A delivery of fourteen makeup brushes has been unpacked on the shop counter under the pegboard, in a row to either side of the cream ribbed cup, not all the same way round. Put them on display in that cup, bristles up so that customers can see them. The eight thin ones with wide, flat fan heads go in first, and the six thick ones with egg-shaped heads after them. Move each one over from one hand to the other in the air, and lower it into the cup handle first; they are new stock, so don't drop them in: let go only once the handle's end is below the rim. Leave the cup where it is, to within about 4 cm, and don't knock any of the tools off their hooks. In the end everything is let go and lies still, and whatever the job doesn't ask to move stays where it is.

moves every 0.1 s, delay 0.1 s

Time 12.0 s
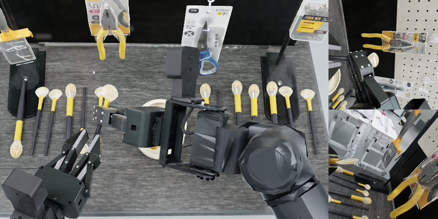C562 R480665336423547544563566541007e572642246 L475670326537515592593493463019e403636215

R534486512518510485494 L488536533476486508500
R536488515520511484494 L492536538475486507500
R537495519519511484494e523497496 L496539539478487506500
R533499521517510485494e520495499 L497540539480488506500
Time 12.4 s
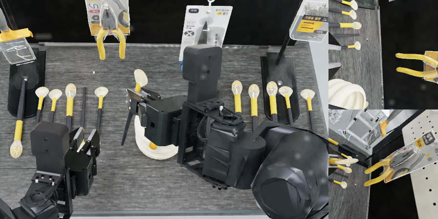C562 R494660342443547567582538543007e581642244 L471688337516551585599494485019e410639226

R528502519514508486494 L500537531484490505500
R521501516511507490494 L501529526488493504500
R514502511507505494494 L502521516492496502500
R510503506504503496494 L501512511495497501500
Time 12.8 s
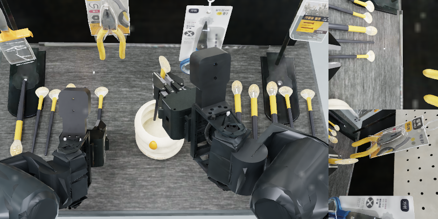C562 R504659349458542580591517539007e585641244 L471702347503568574600499497019e423643239

R506503503502501497494 L500506505497498501500
R503502501 L500502502
R502501501
R502502501
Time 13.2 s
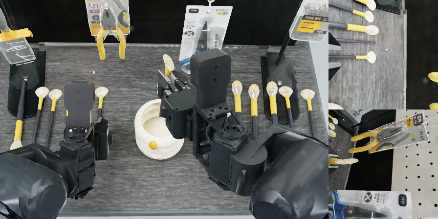C562 R506659351461541582592513538007e586641244 L471705350500571571600500500019e427643243

R502502500
R502502500
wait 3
R502507503 L500502504
R503514507499501500494 L501504508
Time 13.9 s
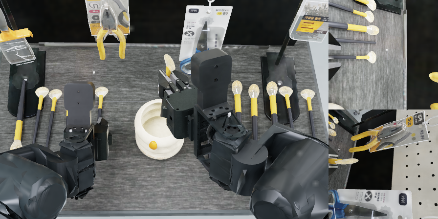C562 R506660351461541583592512537007e586641244 L471705350500571570600500500019e428642244

R502527504496500501494 L502507515
R500534500495499502494 L503510520
R501540498495500502494 L502513517
R500541497494500502494 L501515512
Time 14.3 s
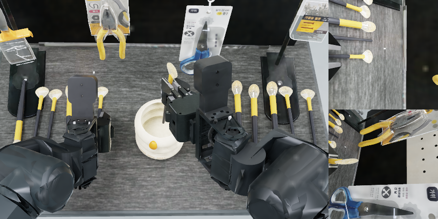C562 R507669353460543581592515537007e585641243 L471708355500571570600500500019e431642248

R499536497495500501494 L500516505
R500529498496500501494 L500513501
R499520498497499501494 L500508500
R500513499e501498504 L501505500
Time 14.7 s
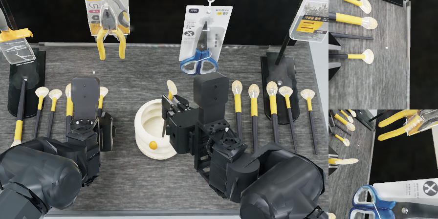C562 R508683352460548578591519536007e582643242 L472714358500571570600500501019e435641250

R499504500499500501531e502497504 L501502501501501500480
R500501501500500500531 L501501500501501500480
R500499501500500500524 L500501499500501500489
R500499500500500500507 L499501499500500500494
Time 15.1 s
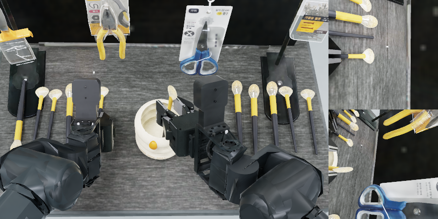C562 R508687352459549577591520536032e582642243 L472715359500571571600500500006e436641251

L499501499500500500494
L499501499500500500494
hold
hold
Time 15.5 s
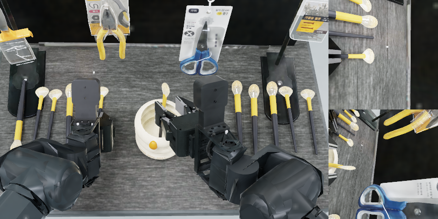C562 R508687351459549577591520536036e583642243 L472715358500570571600500500006e435641250

R504496492 L500491496
R509493483 L500481492
R508487474497498503500 L503465483507504498494e468502477
R504480470494496505500 L505455474514507496494e457502463
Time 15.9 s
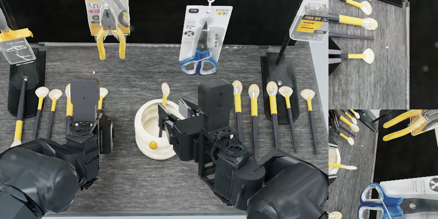C562 R509684347458549576591521537036e586642241 L472709356501569572600499499006e431642247

R489462475489492512500 L508452462522512494494
R474450479484488518500 L513448457527516492494
R468445489485488519500 L512452457527516492494
R467449494486488518500 L511452463526516492494
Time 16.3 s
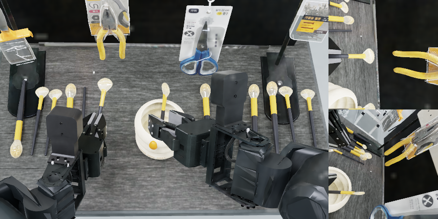C562 R503670336439553559579545541036e591640241 L475687343521540589598493480006e414641230

R469470501488490514500 L509461472522513494494
R474486508491493511500 L506469479518510495494
R479500507494496507500 L505480486511506497494
R484505507496497504500 L501489492507503498494
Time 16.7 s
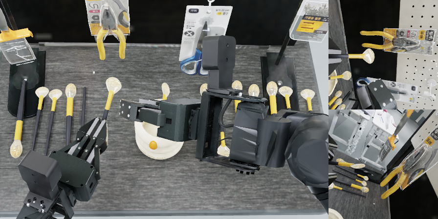C562 R491659336423548542563565542036e586637250 L479671333539510591592494461006e407638220

R491505504498499502500 L502493496504502499494
R497501502
hold
hold
